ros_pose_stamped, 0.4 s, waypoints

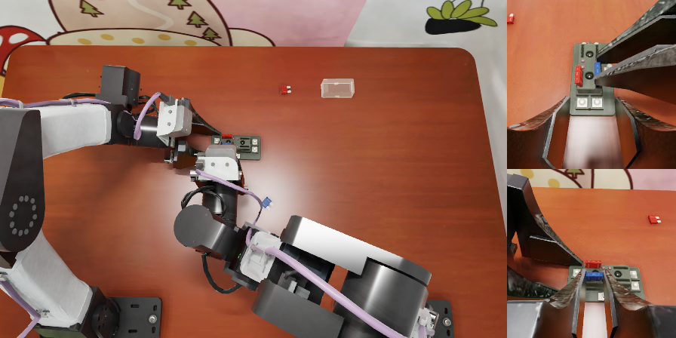R 298 44 52, 99 -1 -11, -1 -100 3, 18. L 313 70 18, -2 -97 -24, -100 1 2, 48. Camera 103 -9 675, 24 0 -97, 1 -100 0
right_pose: {position: {x: 0.2985, y: 0.0442, z: 0.0515}, orientation: {x: 0.744, y: 0.007, z: 0.668, w: 0.016}}
right_gripper: {position: 0.0180}
left_pose: {position: {x: 0.3134, y: 0.0700, z: 0.0182}, orientation: {x: 0.558, y: -0.556, z: 0.426, w: 0.445}}
left_gripper: {position: 0.0478}

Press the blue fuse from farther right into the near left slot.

right_pose: {position: {x: 0.2990, y: 0.0454, z: 0.0460}, orientation: {x: 0.741, y: 0.003, z: 0.671, w: 0.009}}
right_gripper: {position: 0.0030}
left_pose: {position: {x: 0.3132, y: 0.0701, z: 0.0183}, orientation: {x: 0.558, y: -0.557, z: 0.426, w: 0.445}}
left_gripper: {position: 0.0375}
